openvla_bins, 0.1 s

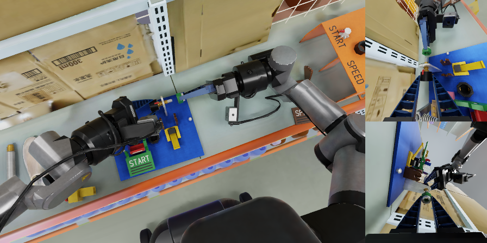R 2 -68 789, -95 30 -6, 10 15 -98, 25. L -86 -38 779, 58 -44 68, 28 90 34, 30. Camera 846, 0 -19 -98

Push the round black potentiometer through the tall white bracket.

128 128 128 128 128 128 0 128 128 128 128 127 128 0
